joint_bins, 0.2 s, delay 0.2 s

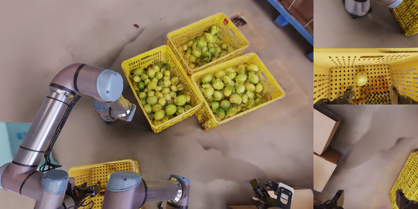R joints 45 -126 110 -93 -69 -40, 376 -440 429, 48 2 -87, 0 100 2, 88. L joints 309 -88 89 -73 -85 -21, -233 -3 307, 29 11 -95, 83 -52 20, 66. Camera 89 -85 1158, 19 27 -95, 82 -57 0

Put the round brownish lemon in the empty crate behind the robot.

128 128 128 128 128 128 255 128 128 128 128 128 128 190
